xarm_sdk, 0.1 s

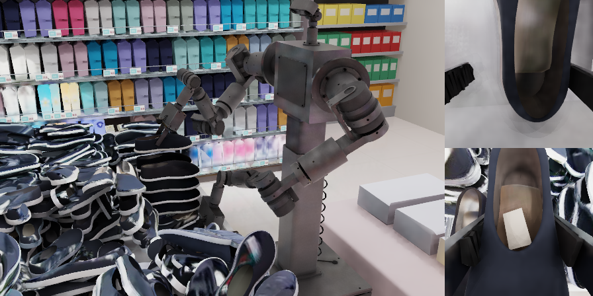R 570 -162 427, 58 0 -82, 0 -100 0, 53. L 434 66 39, 22 -10 -97, 0 -99 11, 96. Camera 943 1675 1068, -32 -88 -34, -94 34 0
right.set_servo_cartesian([569.8, -161.7, 426.9, -179.8, -35.4, 0.1])
right.set_gripper_position(470)
left.set_servo_cartesian([434.2, 66.1, 39.2, 173.8, -12.4, 1.2])
left.set_gripper_position(850)

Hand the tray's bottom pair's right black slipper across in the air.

right.set_servo_cartesian([569.9, -161.8, 422.0, -179.8, -35.4, 0.1])
right.set_gripper_position(119)
left.set_servo_cartesian([433.4, 66.1, 36.5, 173.8, -12.4, 1.2])
left.set_gripper_position(469)
